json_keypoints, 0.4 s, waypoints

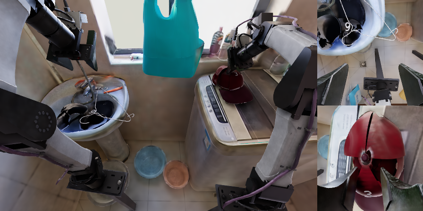R 510 -267 663, 60 17 -78, 27 -96 -1, 39. L 273 330 802, 54 4 -84, 4 -100 -2, 87. Camera -107 5 1034, 68 11 -73, 13 -99 -3
{"right": {"points": [438.0, -287.2, 757.1, 502.0, -238.1, 663.5, 517.7, -294.9, 663.0]}, "left": {"points": [207.5, 325.6, 902.1, 274.9, 276.7, 800.6, 270.5, 383.6, 802.5]}}

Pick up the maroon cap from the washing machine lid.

{"right": {"points": [436.8, -287.1, 763.9, 508.4, -256.9, 672.0, 513.8, -276.2, 672.0]}, "left": {"points": [207.7, 325.7, 902.1, 275.0, 276.7, 800.5, 270.6, 383.6, 802.3]}}
